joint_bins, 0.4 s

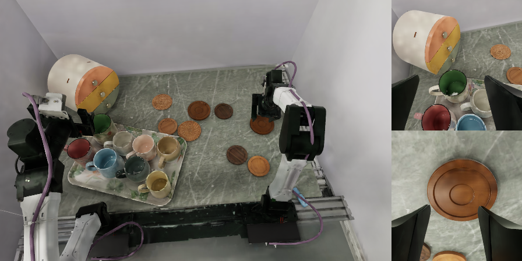R joints -7 111 77 -37 0 1, 397 -357 54, 34 -4 -94, -15 -99 -1, 66. L joints 8 41 53 -21 13 11, 282 314 342, 99 -8 -14, -10 -98 -14, 92. Camera -140 -40 909, 50 -2 -87, -7 -100 -2

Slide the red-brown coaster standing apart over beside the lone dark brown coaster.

126 128 125 132 128 128 182 128 128 128 128 128 128 253
